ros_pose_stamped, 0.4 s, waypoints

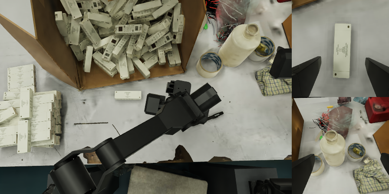R 350 -316 297, 79 -1 -62, -2 -100 -1, 86. L 280 -43 61, 37 -4 -93, -20 -98 -4, 60. Camera 113 55 769, 27 -1 -96, -3 -100 0
right_pose: {position: {x: 0.3500, y: -0.3159, z: 0.2970}, orientation: {x: -0.899, y: 0.010, z: -0.438, w: 0.001}}
right_gripper: {position: 0.0860}
left_pose: {position: {x: 0.2798, y: -0.0433, z: 0.0610}, orientation: {x: 0.976, y: -0.104, z: 0.191, w: 0.001}}
left_gripper: {position: 0.0597}

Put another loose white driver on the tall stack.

right_pose: {position: {x: 0.3501, y: -0.3159, z: 0.2971}, orientation: {x: -0.899, y: 0.010, z: -0.439, w: 0.002}}
left_pose: {position: {x: 0.2826, y: -0.0421, z: 0.0217}, orientation: {x: 0.976, y: -0.105, z: 0.191, w: -0.004}}
left_gripper: {position: 0.0522}
